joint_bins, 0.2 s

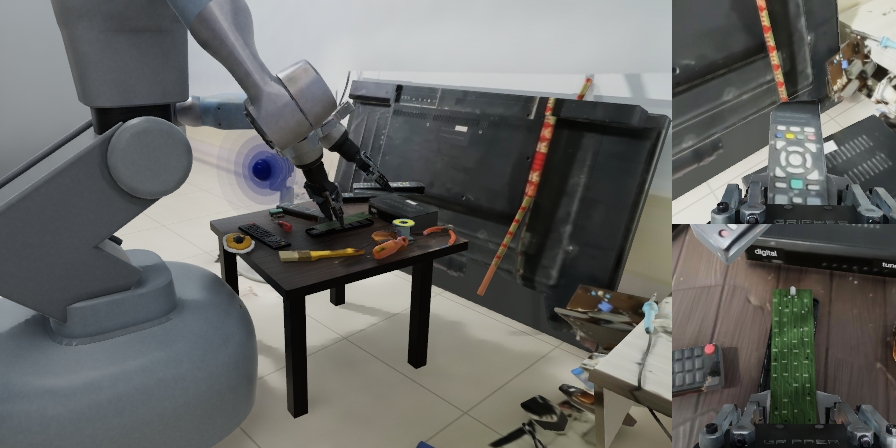R joints -33 59 -40 100 90 -27 64, 421 -51 34, 44 8 -90, 17 -99 -1, 38. L joints 43 -87 -7 -76 -2 41 9, 614 -5 76, 65 -35 -68, -48 -88 -1, 45. Camera -199 -1060 448, 49 80 -34, 85 -52 0

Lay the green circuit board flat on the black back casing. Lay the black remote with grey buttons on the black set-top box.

136 125 117 127 130 129 122 61 130 115 123 132 128 128 108 75
